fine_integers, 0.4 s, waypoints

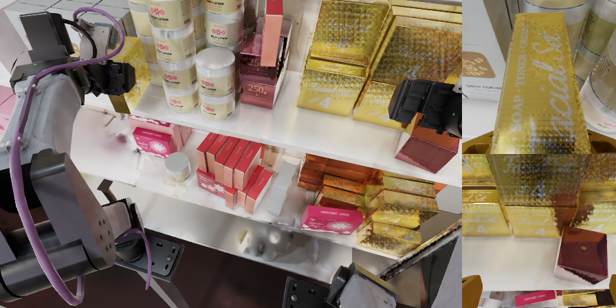R 275 -269 204, 85 -2 -53, -2 -100 1, 93. L 290 347 130, 86 9 -50, 10 -99 -1, 42. Camera -140 -46 498, 59 18 -78, 29 -96 0
27474,-26946,20392,27312,-178,15144,9300,29038,34719,13030,-26678,-1263,-15394,4158

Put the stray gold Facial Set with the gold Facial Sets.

27476,-26946,20405,27308,-176,15150,9300,17991,23240,17358,-28306,2223,-15235,2178
